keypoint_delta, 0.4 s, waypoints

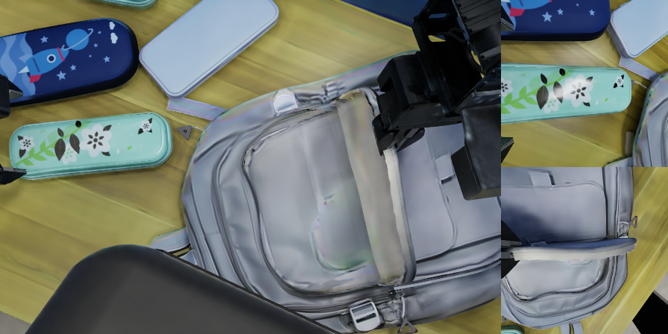R 151 695 146, -19 94 -27, -96 -24 -13, 6. L -302 838 179, 47 88 5, 9 0 -100, 97. Camera 914, 0 99 16, 100 0 0

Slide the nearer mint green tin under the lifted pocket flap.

R500499501495498499506501501 L500500500500500505500500496
